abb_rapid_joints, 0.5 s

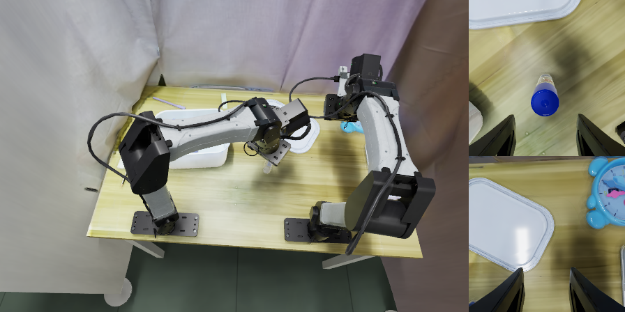R joints -6 74 67 -54 -2 -3, 312 -260 196, 48 -2 -88, -5 -100 0, 41. L joints -62 94 79 -59 -7 -23, 190 -73 150, 24 -18 -95, -60 -80 0, 53. Camera -187 26 833, 47 1 -88, 4 -100 2
T_ROB_R: MoveAbsJ [-6.5,73.9,66.7,-54.2,-1.9,-3.1], vmax, fine, tool0;
T_ROB_R: g_MoveTo 40.6;
T_ROB_L: MoveAbsJ [-61.6,94.3,78.8,-58.7,-7.3,-23.5], vmax, fine, tool0;
T_ROB_L: g_MoveTo 52.6;

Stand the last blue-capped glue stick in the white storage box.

T_ROB_R: g_MoveTo 41.3;
T_ROB_L: MoveAbsJ [-60.9,97.6,72.9,-49.8,-6.9,-22.6], vmax, fine, tool0;
T_ROB_L: g_MoveTo 53.6;
